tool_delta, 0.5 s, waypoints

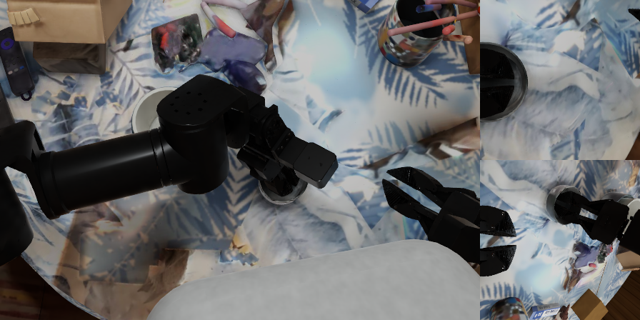R 238 767 142, -47 66 58, 40 -43 81, 11. L 90 873 151, 34 91 -25, -59 0 -81, 8. Camera 894, 0 98 22, 100 0 0

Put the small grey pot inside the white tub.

R500500500500500500499 L499501503500500500526
